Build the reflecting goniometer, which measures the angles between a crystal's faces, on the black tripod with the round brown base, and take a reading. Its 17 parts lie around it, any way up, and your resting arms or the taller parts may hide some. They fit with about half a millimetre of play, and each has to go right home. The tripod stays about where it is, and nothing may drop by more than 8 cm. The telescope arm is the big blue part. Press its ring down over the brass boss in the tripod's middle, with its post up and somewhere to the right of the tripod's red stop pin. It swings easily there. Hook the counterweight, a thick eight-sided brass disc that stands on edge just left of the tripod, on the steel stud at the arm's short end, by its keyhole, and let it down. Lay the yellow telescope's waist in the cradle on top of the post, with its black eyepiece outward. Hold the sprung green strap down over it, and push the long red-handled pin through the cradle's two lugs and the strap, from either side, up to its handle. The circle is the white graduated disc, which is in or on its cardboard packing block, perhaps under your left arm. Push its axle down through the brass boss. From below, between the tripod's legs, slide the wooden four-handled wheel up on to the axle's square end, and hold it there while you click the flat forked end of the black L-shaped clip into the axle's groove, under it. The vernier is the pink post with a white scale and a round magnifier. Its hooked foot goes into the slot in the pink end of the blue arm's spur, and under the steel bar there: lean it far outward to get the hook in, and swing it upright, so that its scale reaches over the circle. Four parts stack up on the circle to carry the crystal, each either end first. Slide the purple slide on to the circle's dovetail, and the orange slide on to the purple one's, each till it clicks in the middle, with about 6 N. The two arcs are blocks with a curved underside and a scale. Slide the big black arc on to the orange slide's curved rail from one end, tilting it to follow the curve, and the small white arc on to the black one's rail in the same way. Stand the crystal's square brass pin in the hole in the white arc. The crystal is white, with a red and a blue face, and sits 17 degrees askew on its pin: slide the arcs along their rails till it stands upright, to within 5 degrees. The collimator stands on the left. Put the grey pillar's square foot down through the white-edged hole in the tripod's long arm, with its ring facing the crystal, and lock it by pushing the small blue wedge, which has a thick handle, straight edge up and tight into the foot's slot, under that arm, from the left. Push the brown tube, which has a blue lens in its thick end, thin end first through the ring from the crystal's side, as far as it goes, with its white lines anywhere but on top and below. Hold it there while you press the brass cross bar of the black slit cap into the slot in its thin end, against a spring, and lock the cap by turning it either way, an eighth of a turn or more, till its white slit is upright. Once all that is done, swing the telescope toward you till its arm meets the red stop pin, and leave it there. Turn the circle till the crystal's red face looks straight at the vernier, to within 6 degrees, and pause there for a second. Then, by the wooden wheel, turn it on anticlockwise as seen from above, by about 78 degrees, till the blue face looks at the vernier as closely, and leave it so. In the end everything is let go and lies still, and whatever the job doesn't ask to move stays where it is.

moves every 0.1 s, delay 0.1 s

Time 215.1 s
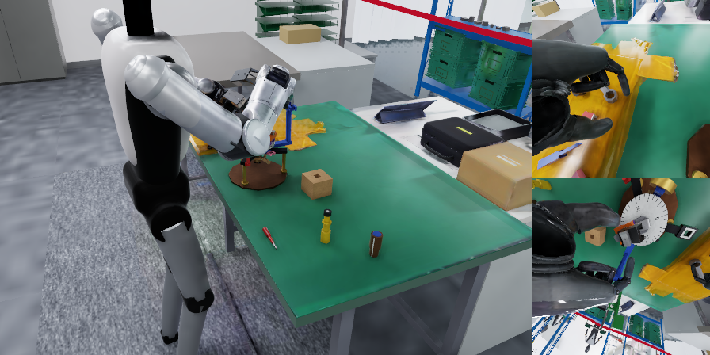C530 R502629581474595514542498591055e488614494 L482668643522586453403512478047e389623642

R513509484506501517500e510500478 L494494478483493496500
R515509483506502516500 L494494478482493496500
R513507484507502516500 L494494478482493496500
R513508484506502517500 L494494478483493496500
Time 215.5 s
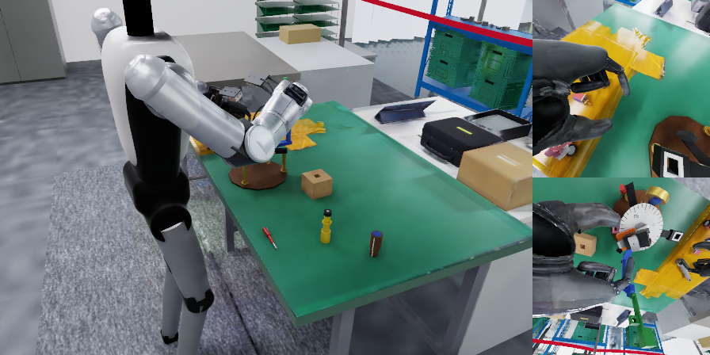C530 R507632575449582526543498590055e491615487 L480665633533568434407510464047e383628635

R512508485506501517500 L494494478483493496500
R514514487506501515500 L494494478482493496500
R516519490505501513500 L494494478482493496500
R513522497501501504500 L495494481485493497500
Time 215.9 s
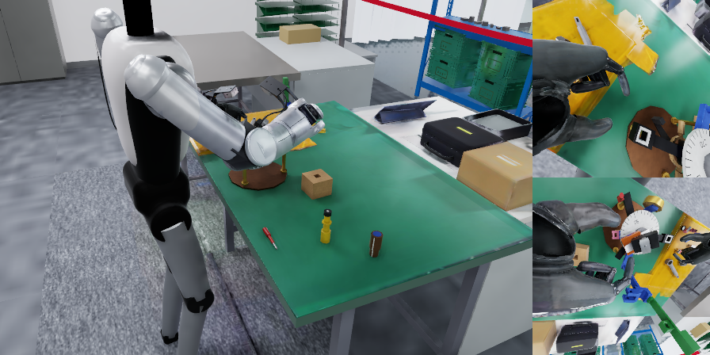C530 R511635570434567533543499590055e492615485 L478662626542551425411506455047e379631629

R509519503498501497500 L496496485488495498500
R504515507498500496500 L497496489490496498500
R504512505498500497500 L498497491492497498500
R502506503 L499498495496498499500
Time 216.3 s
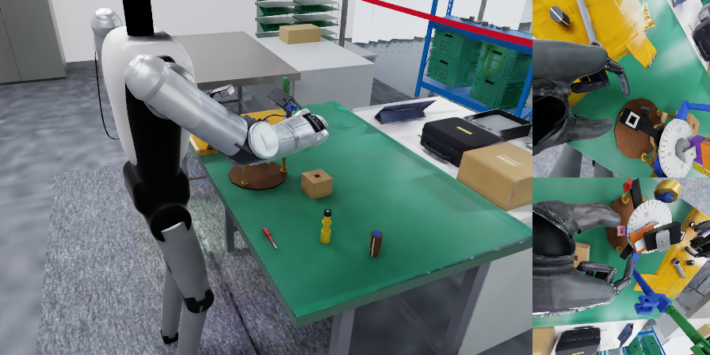C530 R514643571435569532544499590055e494613487 L476661620548537420414501448047e376633623

R500502505 L500499498
R499501507
R499501507
R499501506
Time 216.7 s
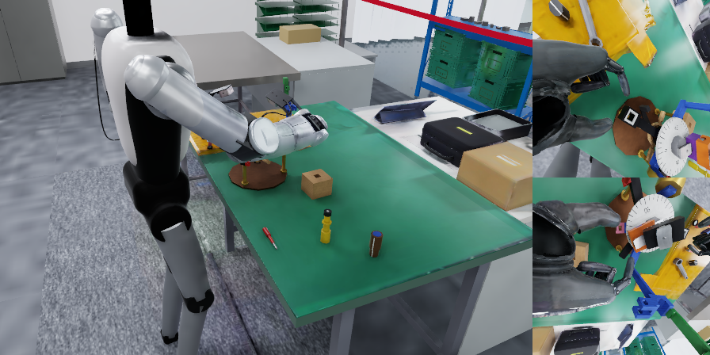C530 R514644573435569532544500590055e494611490 L476661620549535420415500447047e375634622

R499501505
R499501505
R499501505
R499501504500500499500
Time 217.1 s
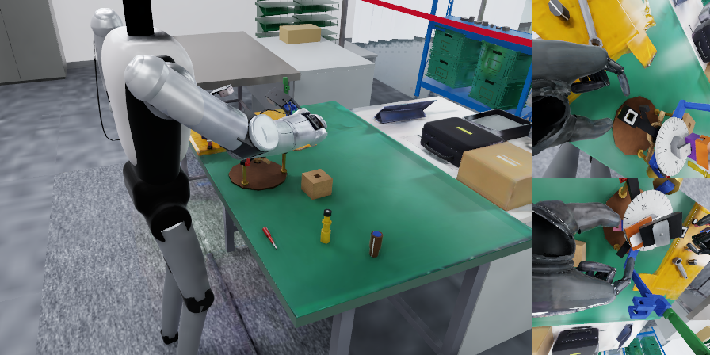C530 R514644575436569532544500590055e494610492 L476660620550535420415500447047e375634621

R500500502
Re503497499
hold
R502502498
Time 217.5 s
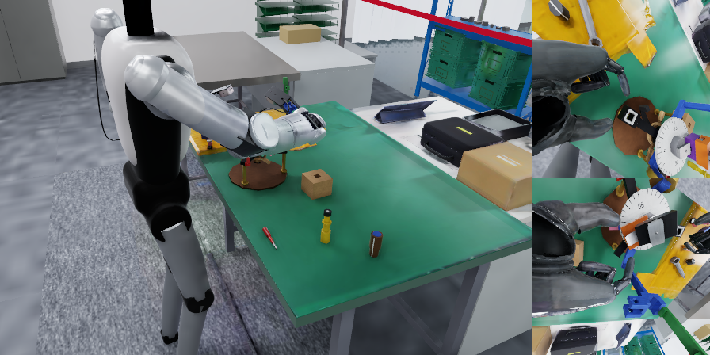C530 R514644577436569532544499590055e494610493 L476660620550534420415500447047e375634621

R502502499
R501501499
hold
hold
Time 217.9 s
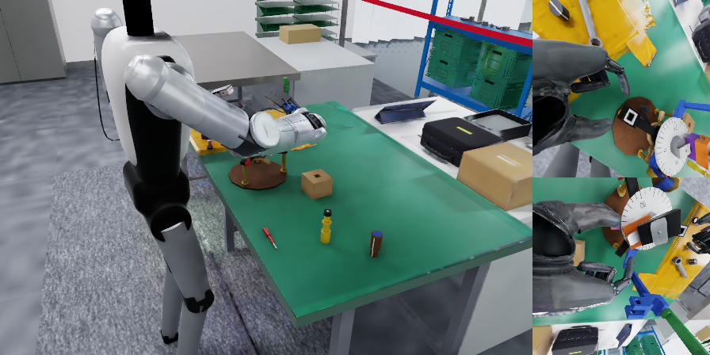C530 R514644576436570532544499590055e494610492 L476660620550534420415500447047e375634621

hold
hold
R497504501500500500496
R493507503
R493507503
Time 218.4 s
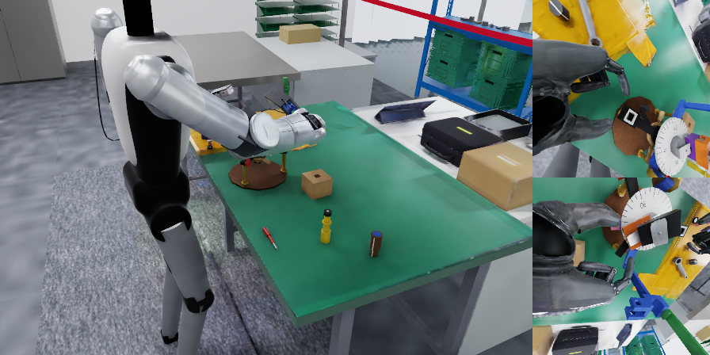C530 R513645576436570532544499590055e494610492 L476660620550534420415500447047e375634621

R494505503
R495504503500499500500
R494505503
R495505503
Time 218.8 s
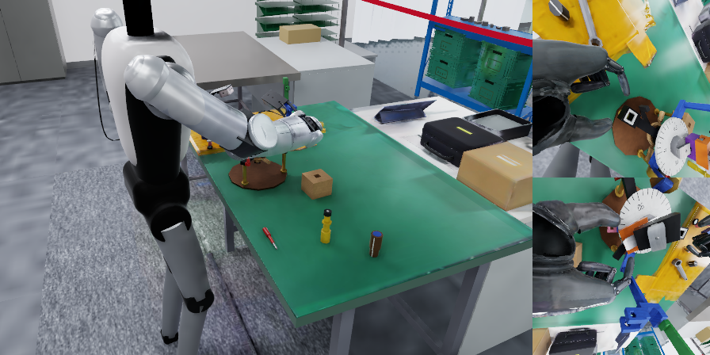C530 R511647577436570532544499590055e493611493 L476660620550534420415500447047e375634621

R496504502
R496503502
R496503502
R496503502
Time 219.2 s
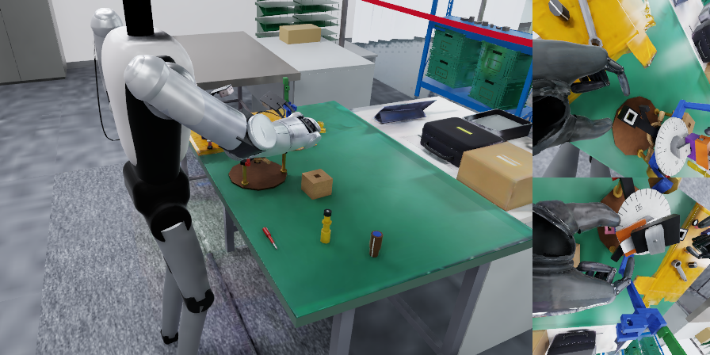C530 R510648578436570532544499590055e492611494 L476660620550534420415500447047e375634621

R497502502
R498501501
hold
Re503496501
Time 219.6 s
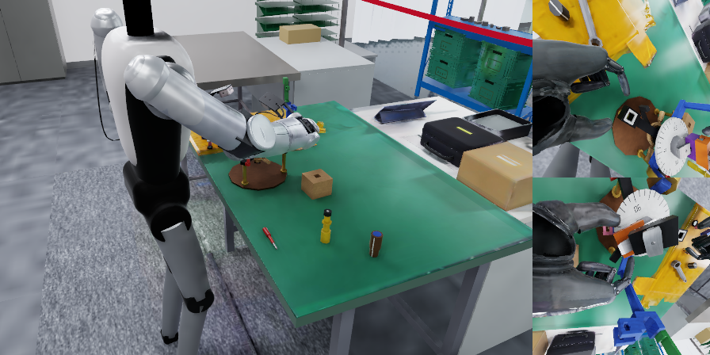C530 R509649579436570532544499590055e492612494 L476660620550534420415500447047e375634621

Re503496501
R501501499499499499460
R501500500499499500460
R500500501499500500464
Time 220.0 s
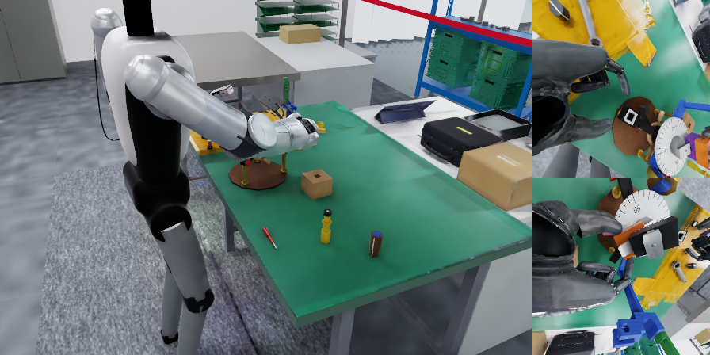C530 R509649578435570531543500590040e492611494 L476660620550534420415500447047e375634621

R500500501500500500464
R500500500500500500464
hold
hold
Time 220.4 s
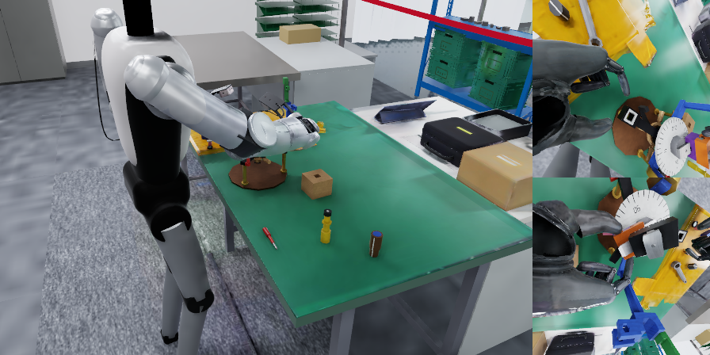C530 R509649579435570531543500590040e492611494 L476660620550534420415500447047e375634621

hold
hold
L503503494500500500491
L506505489500500500491
L505505490
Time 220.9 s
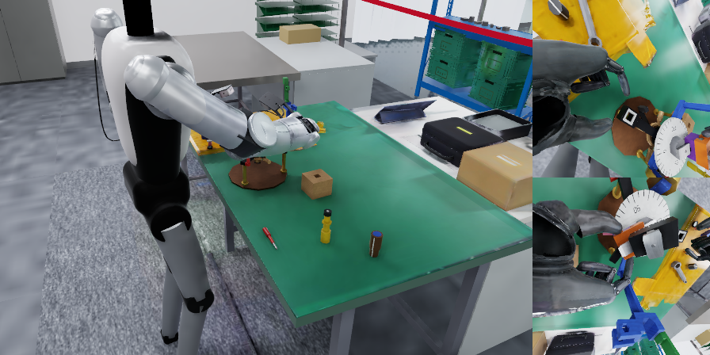C530 R509649579435570531543500590040e492611494 L477661618550534421415500447045e375634621

L504504492
L504505492
L504505491
L504503494
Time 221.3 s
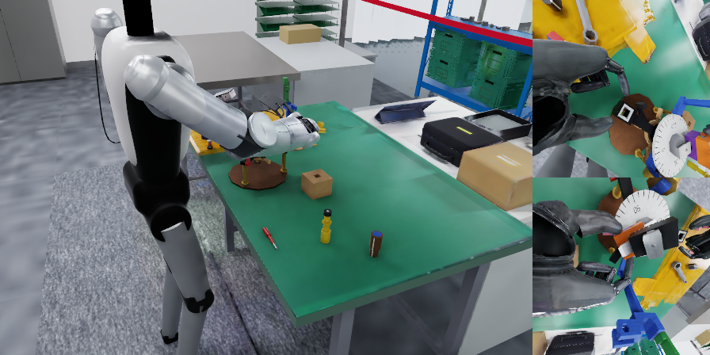C530 R509649579435570531543500590040e492611494 L478663615550534420415500447043e377634619

L503503495
L503503495
L503503495
L503503495
